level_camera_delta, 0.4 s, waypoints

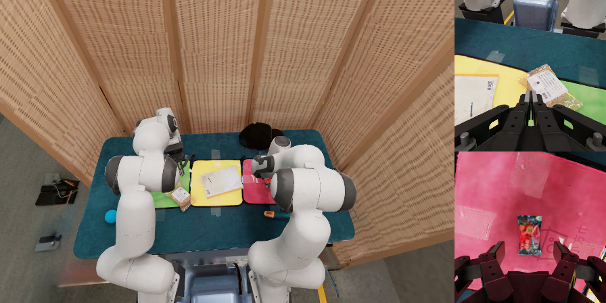R 249 1143 578, 0 100 0, -96 0 -27, 64. L -219 1077 560, 25 66 -71, -94 0 -33, 1. Camera 1208, 1 84 54, 100 -2 0

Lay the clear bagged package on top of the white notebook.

R500497499500500500499 L500500500500500500499
